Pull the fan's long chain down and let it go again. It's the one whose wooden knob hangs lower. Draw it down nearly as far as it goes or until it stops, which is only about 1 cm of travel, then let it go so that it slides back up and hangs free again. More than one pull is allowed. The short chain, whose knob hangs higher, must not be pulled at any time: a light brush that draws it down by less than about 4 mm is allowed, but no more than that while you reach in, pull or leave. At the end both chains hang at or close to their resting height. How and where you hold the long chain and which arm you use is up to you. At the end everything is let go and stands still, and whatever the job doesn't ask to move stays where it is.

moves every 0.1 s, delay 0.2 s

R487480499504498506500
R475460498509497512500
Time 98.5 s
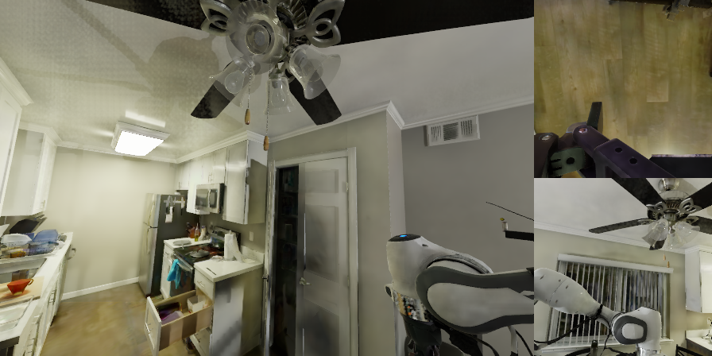C494 R605608368516599500423513437088e658514267

R463440497513495518500
R458428494515494522500
R457424492516494523494
R458425491516494523494
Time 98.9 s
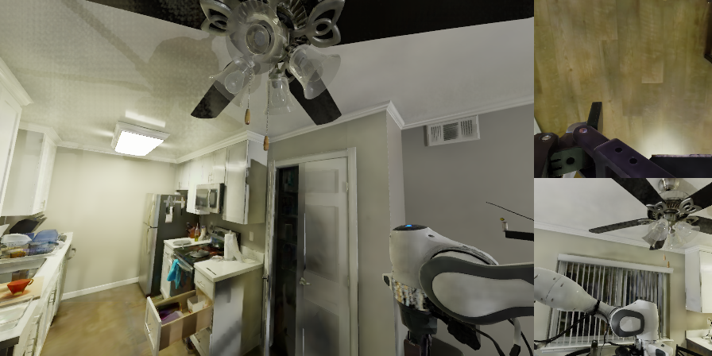C494 R595593368501599512424509436087e664517263

R459427491516493523493
R459429492515493523500
R458430492515493522500
R458430493515493522500
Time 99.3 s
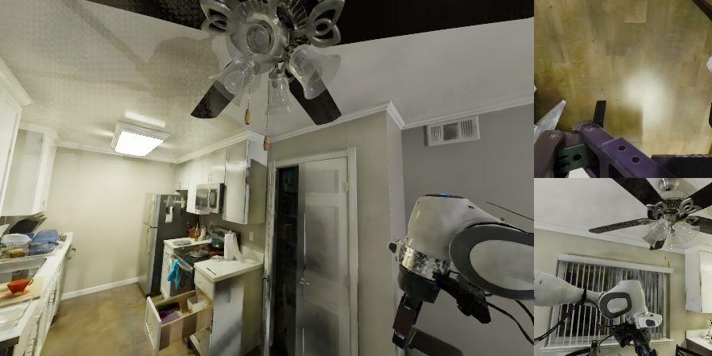C494 R584574367481595526426504433080e671523257

R457430493515493521500
R457430493515494521500
R457430493514494521495
R457431494514494521495
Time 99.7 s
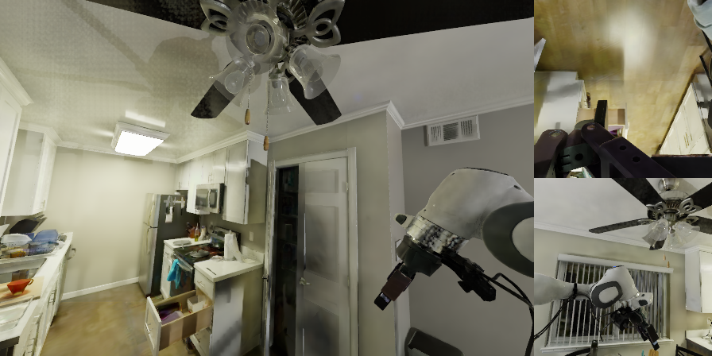C494 R571553366460583539430500429080e677527254

R457431494514494521494
R457431494514494521500
R457431494514494521500
R456430494514493520500
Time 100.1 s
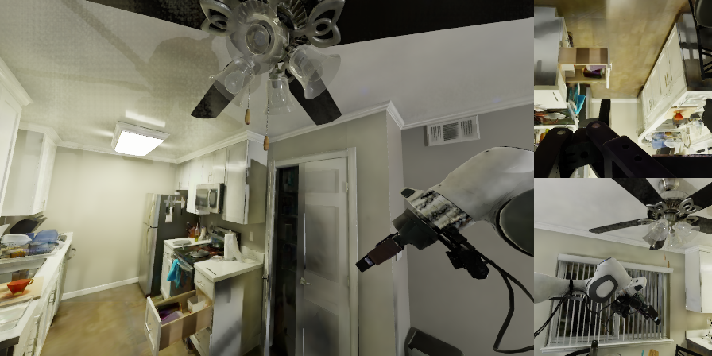C494 R559533365441565549434497425073e679528255

R455431495514493520500
R454431497514493520500
R453431498514493519494
R452431499514493519494
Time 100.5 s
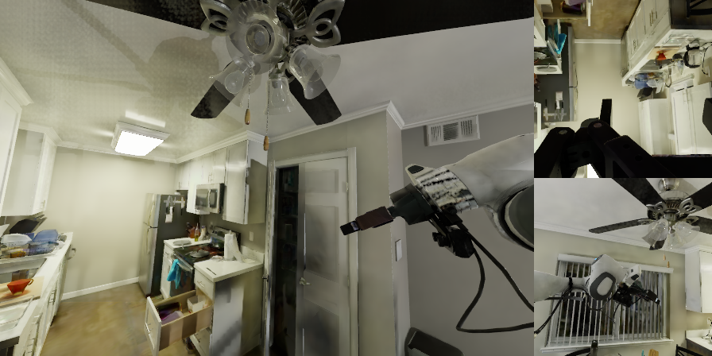C494 R548511363426541553440495420073e680526259

R451431500514494519493
R450430500514494519500
R450430501515494519500
R450429501515494519500
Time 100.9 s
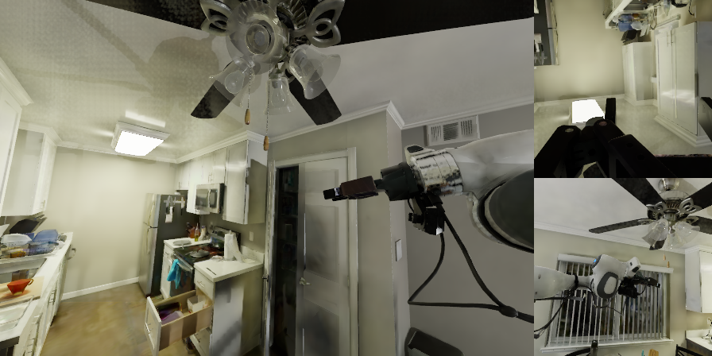C494 R536491361417517554445495417065e676520267

R450429501515494519500
R450428503515494519500
R462448506511496513500
R474469508507498507500
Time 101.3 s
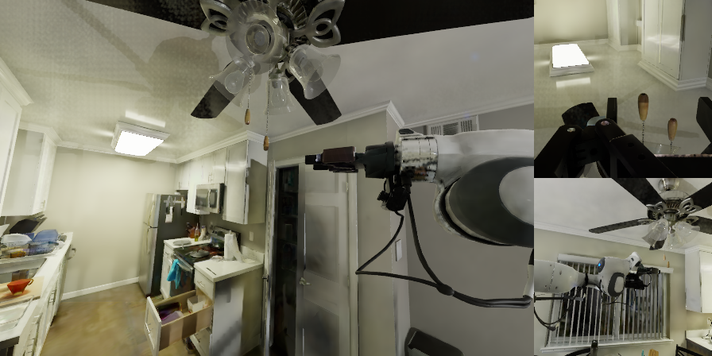C494 R523469359413489548452498413065e667514278

R485484507504499503500
R493491505
R496493502
R497495502
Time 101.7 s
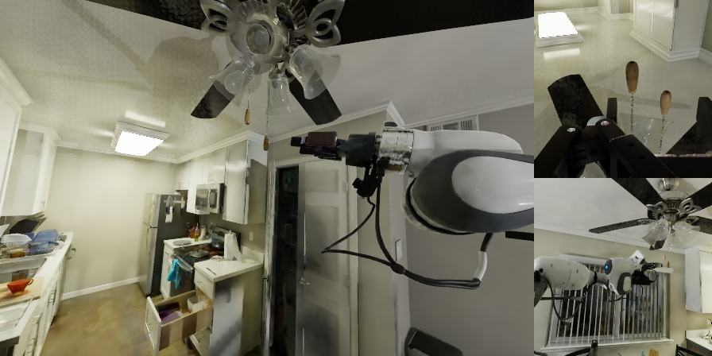C494 R518464361413483547453498412065e662511284

R496497502
R496499502
R497500502
R498500501
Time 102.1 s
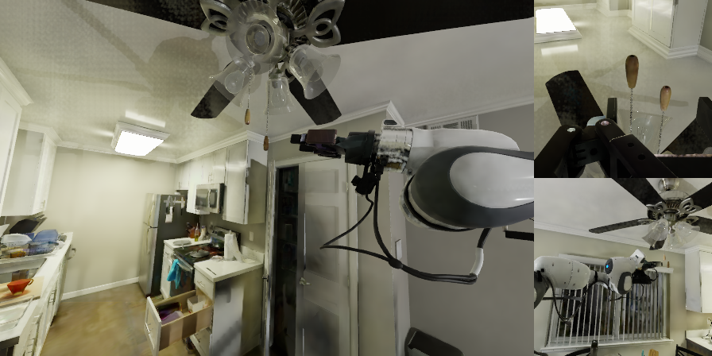C494 R518463361413482546453500412065e662511285

hold
hold
hold
hold
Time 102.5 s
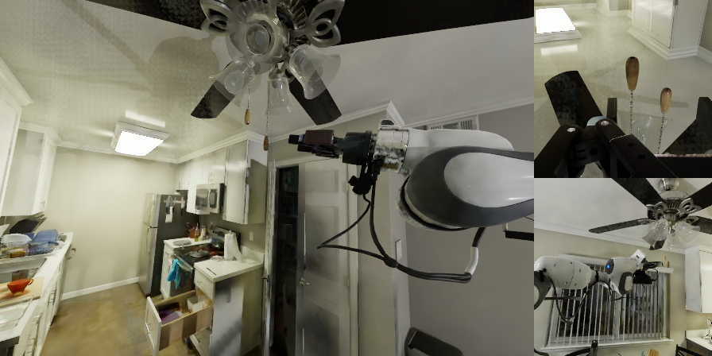C494 R517463361413482546453500412065e661510286

R489499508500500500485
R477497517500500500485
R475497519500500500486
R469495523500500500491
R468494523501500500494
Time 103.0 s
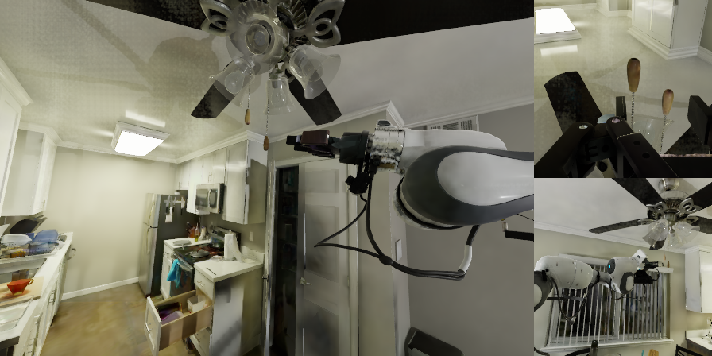C494 R514463364413483546453499412050e658510288

R469492521501500500494
R477493515
R480493513501501500494
R483493511501500500494
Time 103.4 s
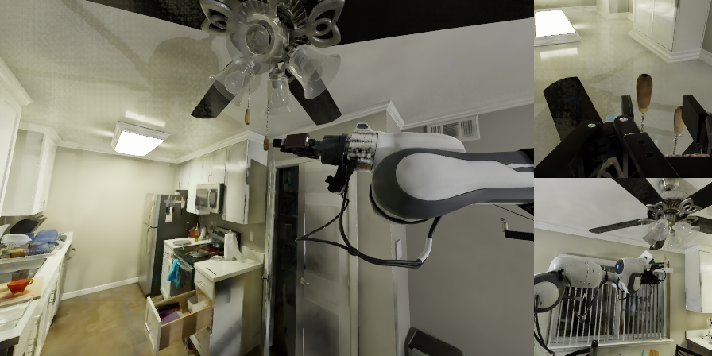C494 R506462370413483546453500412044e651508293

R485494511500500500494
R487495511
R488496509
R489497508
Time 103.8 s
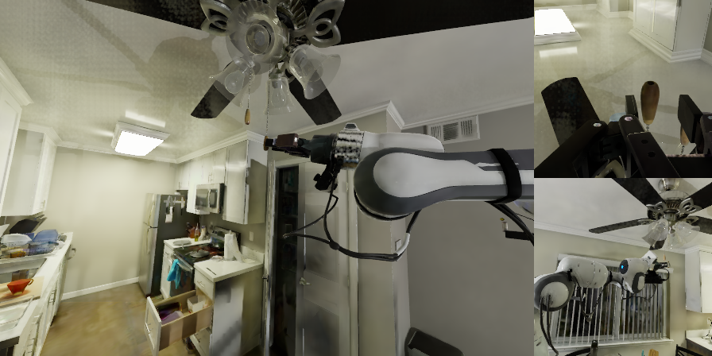C494 R502461373413483546453500412038e645508296

R489497507
R490498507
R491498507
R493499505
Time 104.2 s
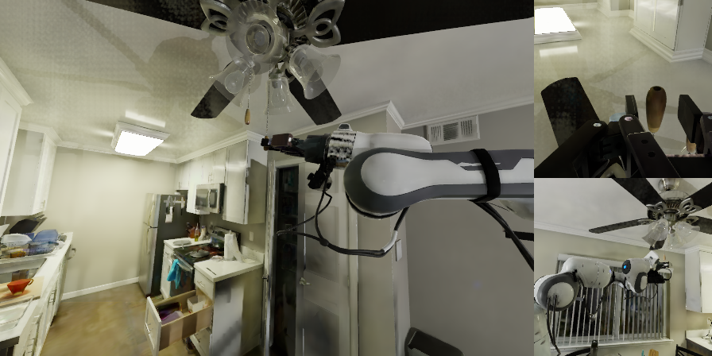C494 R499460375413482546453500412038e643508298

R496499503
R497500502
R499500501
hold
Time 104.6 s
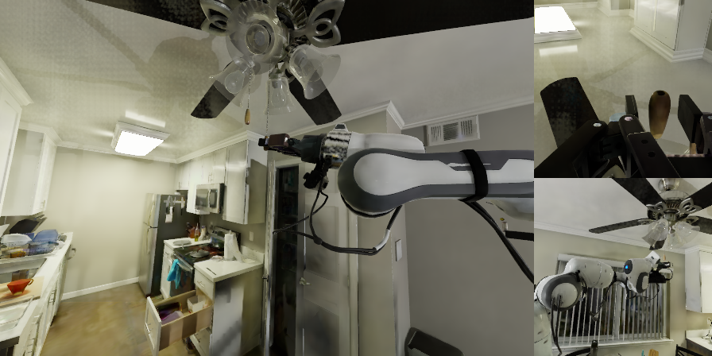C494 R498460376413482546453501412038e641508299

hold
R499501502
R499502502
R499501501
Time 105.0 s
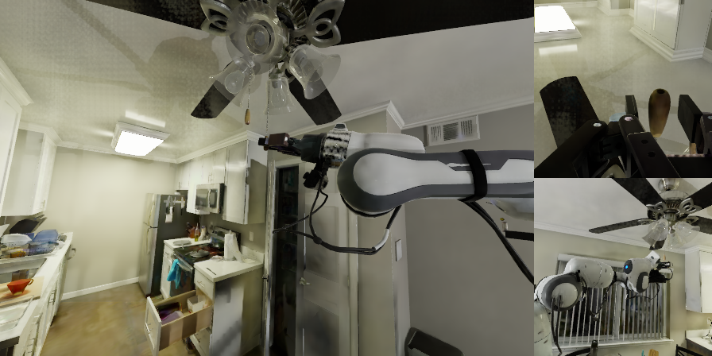C494 R498460376413482546453500412038e641508299

hold
hold
hold
hold
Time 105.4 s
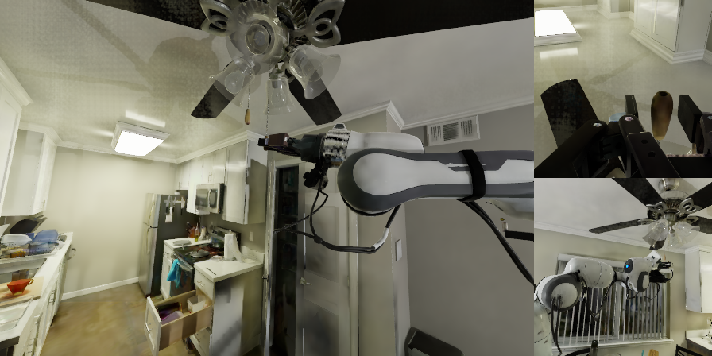C494 R498460376413483546453500412038e641508299

hold
R500501499501500500462
R500500499501500500462
R500500500500500500464
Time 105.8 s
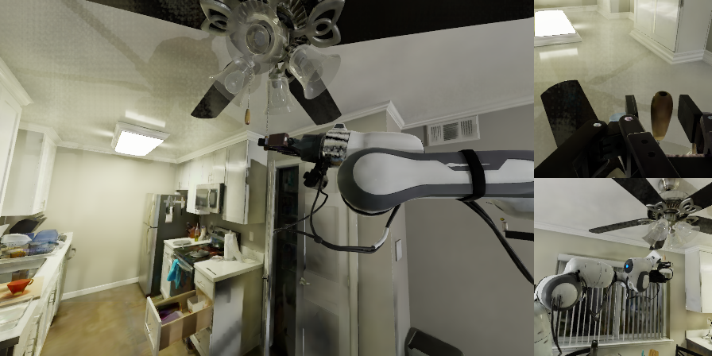C494 R498460376413483546453500412036e641508299

R501500500500500501474
R501500501500500501484
R501500501500500501485
R501500501500500501485
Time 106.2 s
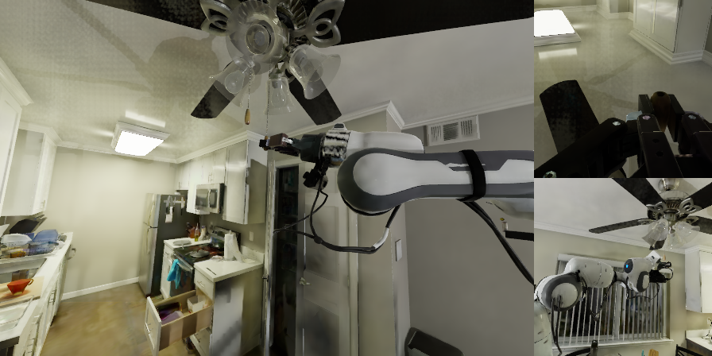C494 R497460376413483546453500412016e641508299

hold
hold
hold
hold
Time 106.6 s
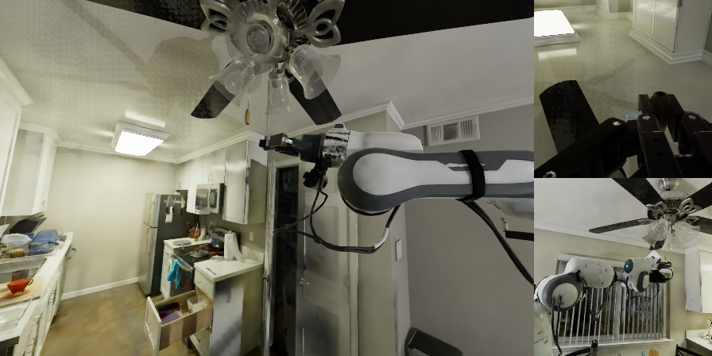C494 R497460376413483546453500412016e641508299

R501509500
R501516500
R501522500
R500523500
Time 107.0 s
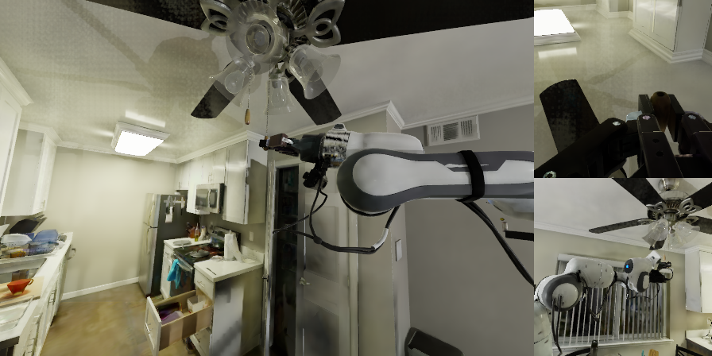C494 R498460376413482546453500412016e641508299

R499526500
R499526500
R500526500499500497490
R500527500499500497490
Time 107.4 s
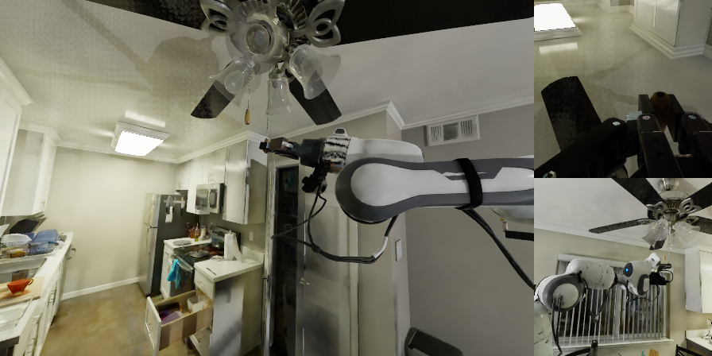C494 R498462376414480546453499412016e641508300

R500528500499500497490
R499531500499500496490
R498533500498500495490
R497533501498500495490
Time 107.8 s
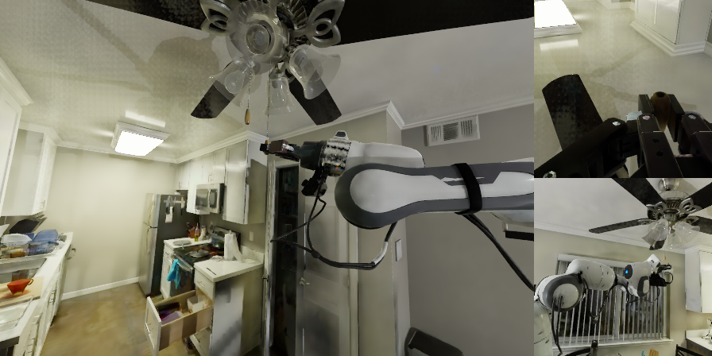C494 R498463376414478546453500412016e641508300

R497533501497499494490
R496533501497499494490
R496533501497499494490
R496533500497499494490
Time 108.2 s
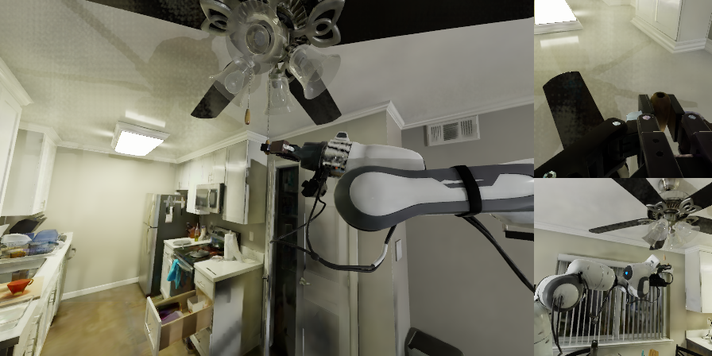C494 R499463376414477546452500412016e641508300

R496533500497499494490
R496533500497499494490
R496533500497499494490
R496525500497499494540
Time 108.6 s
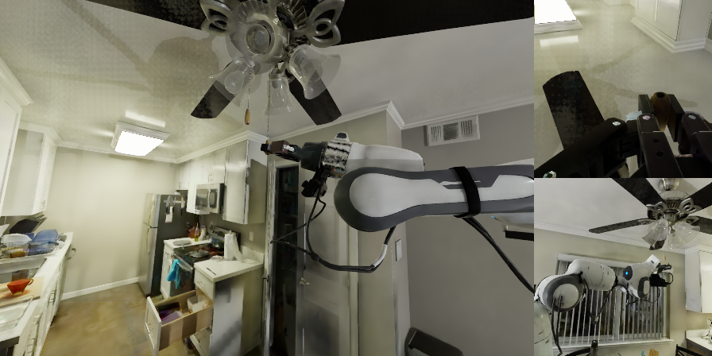C494 R499463376414477546453500412016e641508300

R496517500497500494540
R496509500497500494540
R498494500497500495532
R511493494498500496523
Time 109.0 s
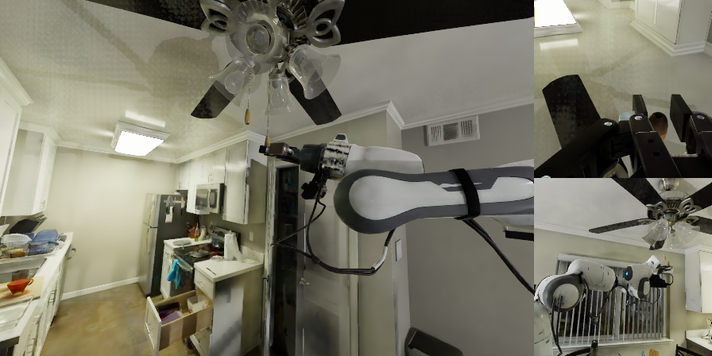C494 R498465376414479546453500412035e641508300

R522495488498500497514
R532502482498499497505
R537509478498499497500
R537513477499499496500
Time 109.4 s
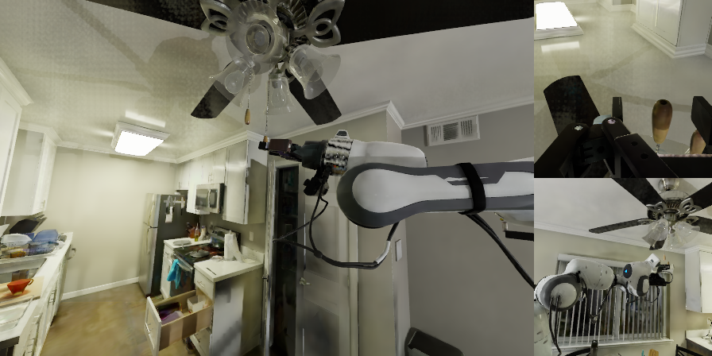C494 R501462375414479547452499412058e644508298

R535515479499499496500
R527514483499500495500
R523514486500500495500
R519513487500500495500
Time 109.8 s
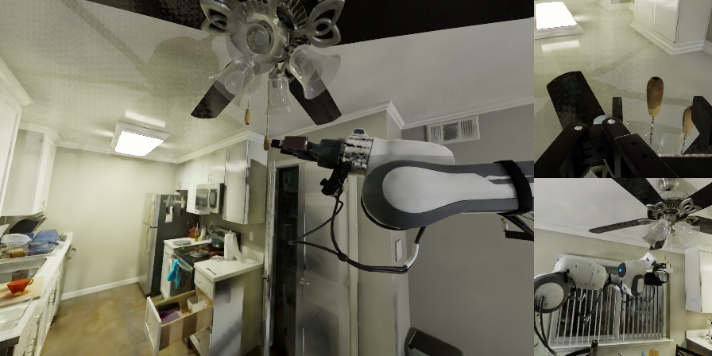C494 R509463371414479546453498412058e651508295

R516512488500500496500
R515511489500500496500
R515510490500500496500
R515509490500501496500
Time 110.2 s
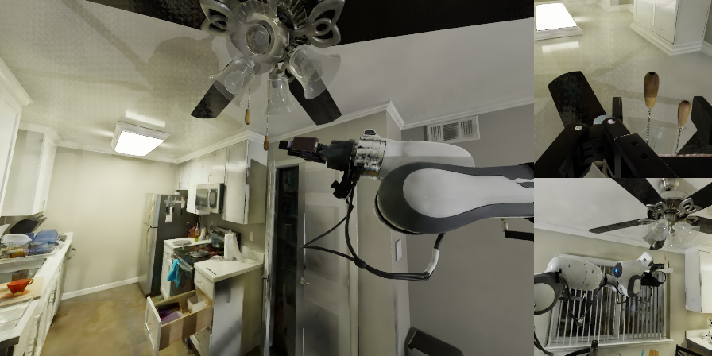C494 R513465368413480546453498412058e656509293

R515508490500501496500
R513508491500501496500
R510508492500500496500
R507508494500500496500
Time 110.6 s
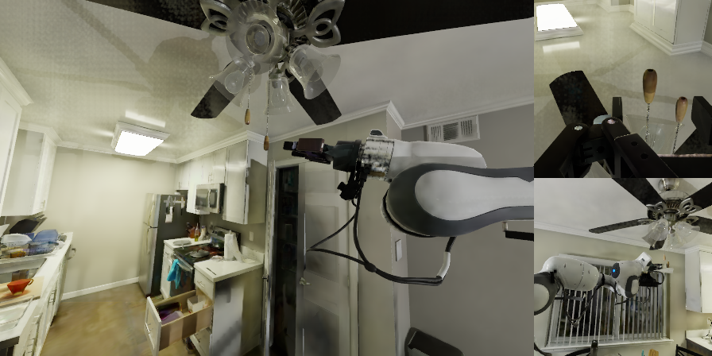C494 R515465367414480546453498412058e659509291

R505507495500500496500
R504507495500500496500
R504506495500500496500
R504505495500500497500
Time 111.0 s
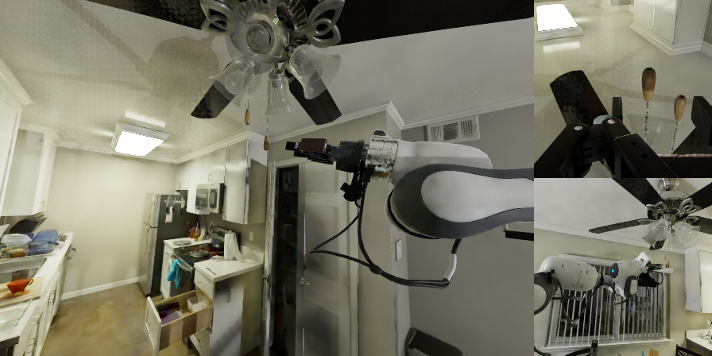C494 R516466367414480546453498412058e660510290

R504503496
R503502498
R501501501
R500501502
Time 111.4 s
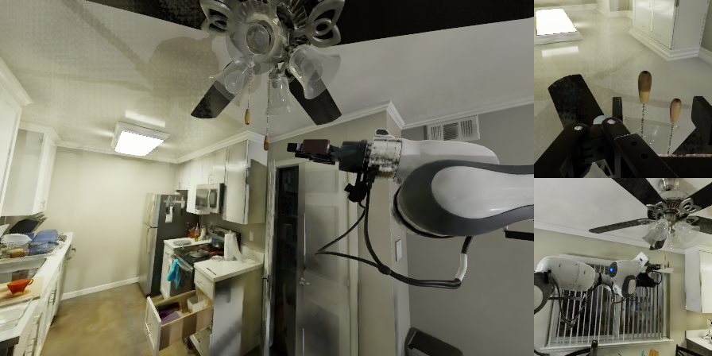C494 R517467365413483546453500412058e661510289

R499500502
R499499502
R498499501
R498499501
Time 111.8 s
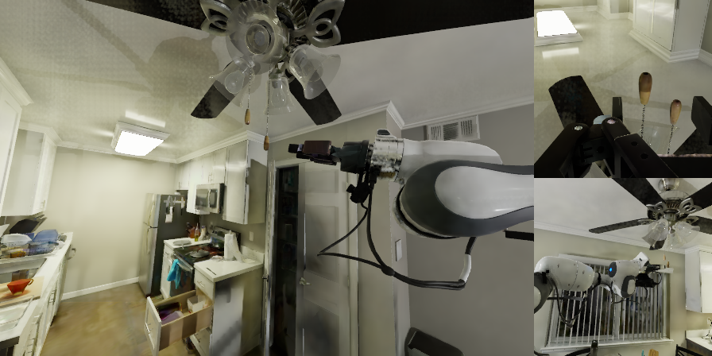C494 R517467365413483546453500412058e662510289

R498499501
R498499501
R498499501
R498499501
R499498501
R499498501
R499498501
R499498501
R499498501
R500497501
R500498501
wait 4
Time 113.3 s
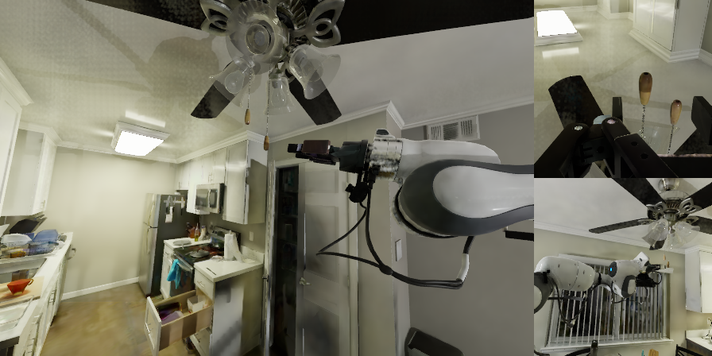C494 R517467366413483546453500412058e662510289

hold
hold
hold
hold
hold
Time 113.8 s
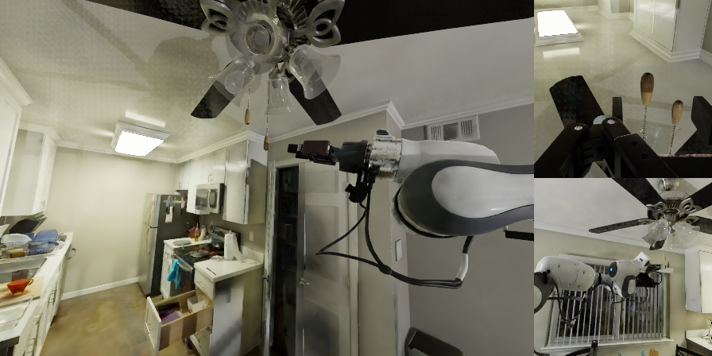C494 R517467366413483546453500412058e661510289

hold
hold
hold
hold
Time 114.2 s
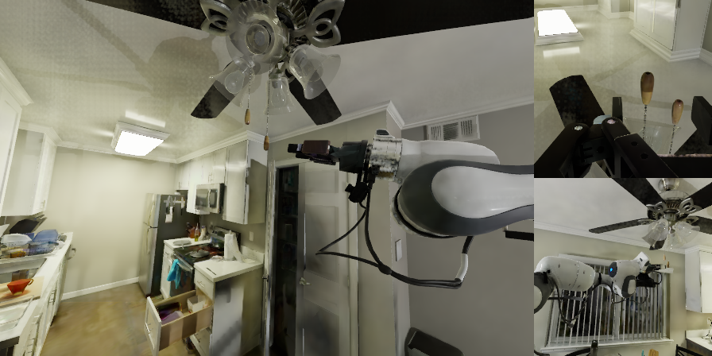C494 R517467366413483546453500412058e661510289

hold
hold
hold
hold
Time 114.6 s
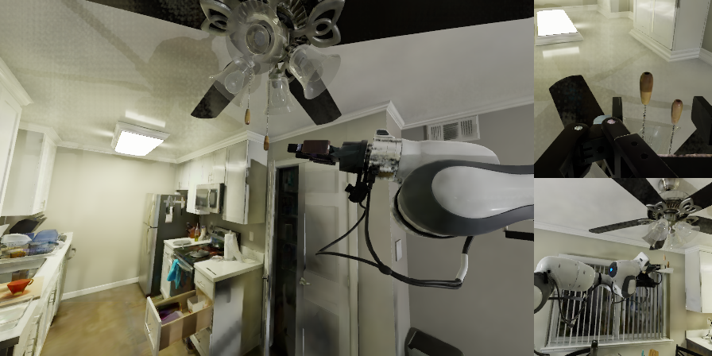C494 R517467366413483546453499412058e661510289

done
